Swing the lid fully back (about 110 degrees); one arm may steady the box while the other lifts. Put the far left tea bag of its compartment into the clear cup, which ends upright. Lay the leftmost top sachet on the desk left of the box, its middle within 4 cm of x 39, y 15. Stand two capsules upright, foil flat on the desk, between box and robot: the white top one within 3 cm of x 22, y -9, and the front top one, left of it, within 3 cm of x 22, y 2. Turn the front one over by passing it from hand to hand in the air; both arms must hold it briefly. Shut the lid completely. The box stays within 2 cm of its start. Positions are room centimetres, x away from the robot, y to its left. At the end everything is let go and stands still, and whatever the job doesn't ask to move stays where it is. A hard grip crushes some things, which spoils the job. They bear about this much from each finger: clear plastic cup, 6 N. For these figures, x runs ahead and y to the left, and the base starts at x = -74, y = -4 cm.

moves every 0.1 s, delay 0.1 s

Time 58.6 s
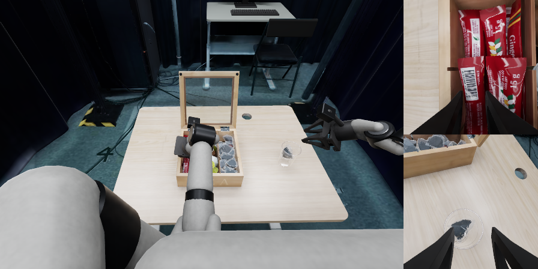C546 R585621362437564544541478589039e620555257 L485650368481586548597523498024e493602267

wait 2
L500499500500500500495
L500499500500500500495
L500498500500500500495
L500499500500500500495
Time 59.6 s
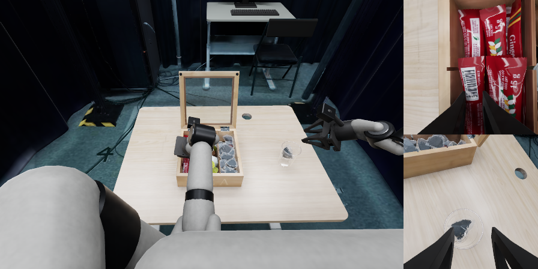C546 R585621362437564544541478589039e620555257 L485650368481586548597523498017e493602267

L500495504500500500508
L500490508
L500485509
L500479509
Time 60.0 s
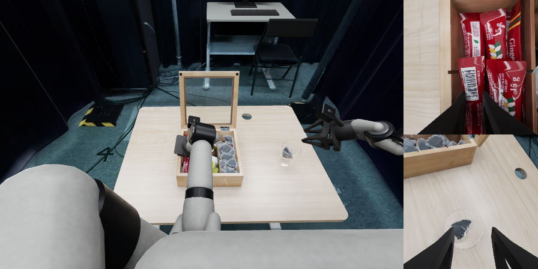C546 R585621362437564544541478589039e620555257 L485648370480586547597523498017e493602269

L499472507502500495500
L498466507504501491500
L497466508505501491500
L496472505504501492500
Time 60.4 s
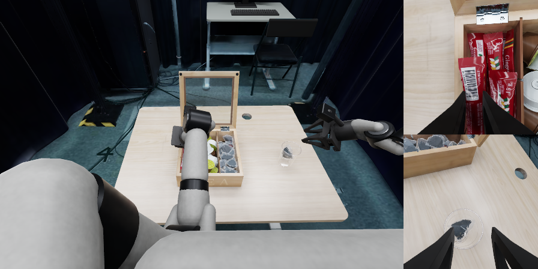C546 R585621362437564544541478589039e620555257 L484637372489586550599514499017e490601271

L500485502501501494500
L500494501
hold
hold
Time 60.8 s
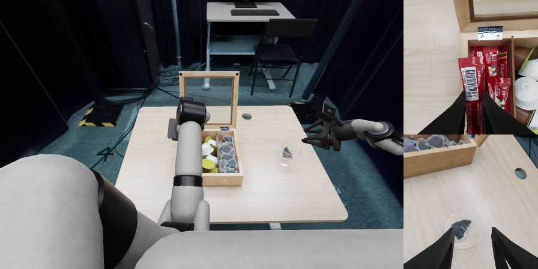C546 R585621362437564544541478589039e620555257 L484632373493585552600509498017e488601272

hold
hold
hold
hold
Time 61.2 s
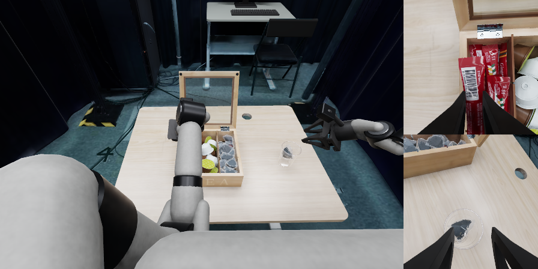C546 R585621362437564544541478589039e620555257 L484633373494585552600508498017e486601272

hold
L489500500499500498500
L477501499498501495500
L465501499497501494500
L463500499496502493500
L467497500497502494500
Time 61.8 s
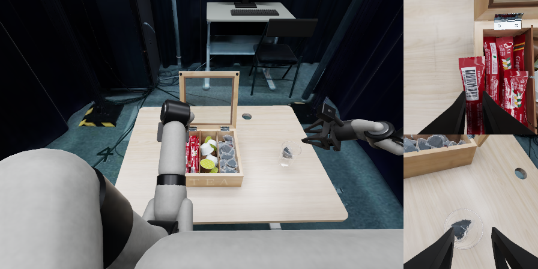C546 R585621362437564544541478589039e620555257 L473635372505589546600497495017e477601274

L468505501497502495500
L470514500496502494500
L474514499496501496500
R488500501499499498519 L486520501497501499500
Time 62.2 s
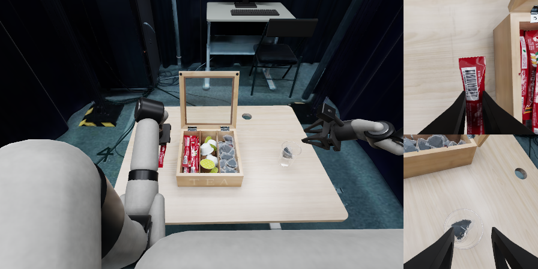C546 R585621362437564544541478589039e620555258 L460640370512591540599489495017e467599275

R476502501498499496519 L496527505498501499500
R478499502500499497510 L502521503
R477501502499498496500 L502516502
R472503503498498494500 L502517503500501500500
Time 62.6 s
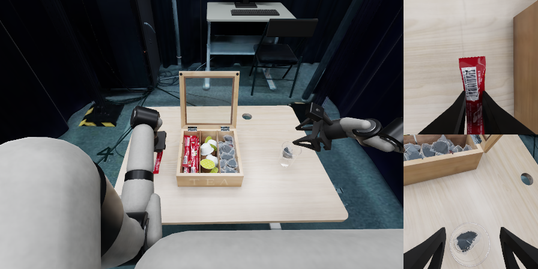C546 R578623362441569542538479590057e619557259 L459649372514591538599488494017e467598276

R460500504499497495500 L502523502
R461500505499498495500 L501518501499500501500
R463501504499498494500 L501511502
R462500504499498495500 L501509502
